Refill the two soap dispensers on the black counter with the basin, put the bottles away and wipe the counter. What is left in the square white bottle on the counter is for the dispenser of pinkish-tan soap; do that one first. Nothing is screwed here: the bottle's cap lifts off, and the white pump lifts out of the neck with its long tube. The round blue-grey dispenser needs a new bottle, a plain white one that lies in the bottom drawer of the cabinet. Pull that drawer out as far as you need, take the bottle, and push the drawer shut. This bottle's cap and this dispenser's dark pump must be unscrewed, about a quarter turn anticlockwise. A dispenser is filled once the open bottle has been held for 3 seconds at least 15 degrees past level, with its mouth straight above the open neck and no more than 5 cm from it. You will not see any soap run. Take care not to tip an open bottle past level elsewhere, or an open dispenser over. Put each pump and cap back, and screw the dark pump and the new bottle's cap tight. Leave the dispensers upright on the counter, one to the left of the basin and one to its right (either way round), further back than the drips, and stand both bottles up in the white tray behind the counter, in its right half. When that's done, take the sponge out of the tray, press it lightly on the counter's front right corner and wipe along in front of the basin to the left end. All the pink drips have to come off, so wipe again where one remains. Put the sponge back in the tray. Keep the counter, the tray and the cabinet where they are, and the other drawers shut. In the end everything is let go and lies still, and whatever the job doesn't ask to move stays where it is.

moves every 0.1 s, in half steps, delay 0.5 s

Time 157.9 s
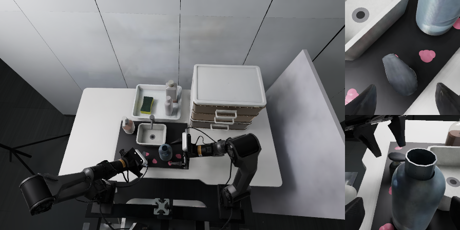C563 R490735315407537504502497600093 L452746310546580538564499423063

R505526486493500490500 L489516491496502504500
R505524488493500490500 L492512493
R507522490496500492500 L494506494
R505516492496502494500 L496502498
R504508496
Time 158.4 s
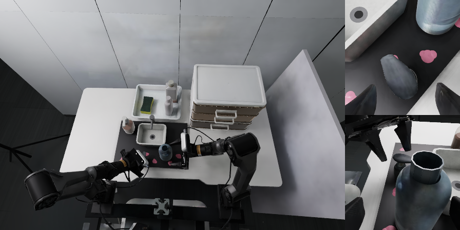C563 R489735314407537500499496600093 L452748310545580538564501423063

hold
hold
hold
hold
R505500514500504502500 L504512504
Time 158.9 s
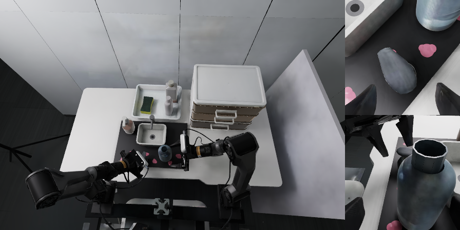C563 R490738312408540498498499600093 L451749309545582537563501422063

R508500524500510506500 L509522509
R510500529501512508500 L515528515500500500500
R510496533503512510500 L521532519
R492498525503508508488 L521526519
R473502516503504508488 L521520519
